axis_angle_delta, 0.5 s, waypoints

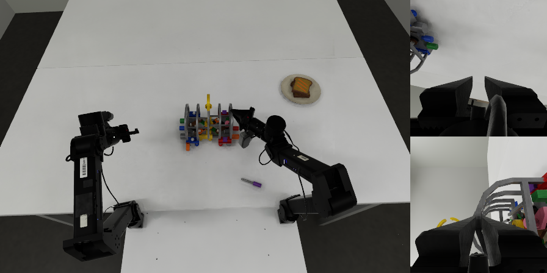R 356 -100 156, 67 74 -1, -2 0 -100, 8. L 271 305 174, 64 -14 -75, -1 98 -20, 19. Camera -170 9 908, 49 0 -87, -3 -100 -2

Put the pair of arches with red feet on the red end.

right position: -0.4 -0.2 -0.1; rotation: 0.41 -0.88 -0.24 2.5; gripper: 0.0
left position: 0.0 0.0 0.0; rotation: -0.45 -0.17 0.88 0.1; gripper: 2.0
